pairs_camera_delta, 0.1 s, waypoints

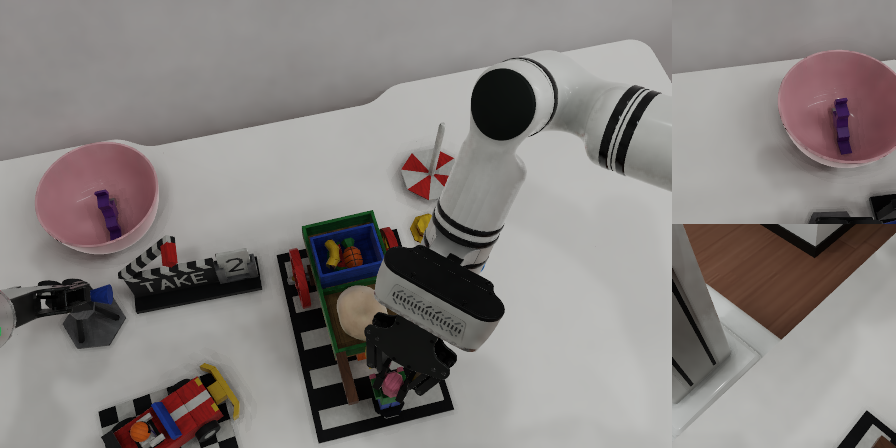R 58 159 696, -25 78 57, -86 -45 24, 20. L -296 72 702, -4 -4 100, 100 -8 3, 59. Camera 804, 0 -46 -89

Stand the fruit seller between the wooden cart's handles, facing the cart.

R: position x=-1 y=-1 z=+0 rotation rx=+0.3 ry=-0.3 rz=+0.0 grip=-20 | L: position x=+0 y=-1 z=+0 rotation rx=+0.5 ry=+0.3 rz=+0.4 grip=+1
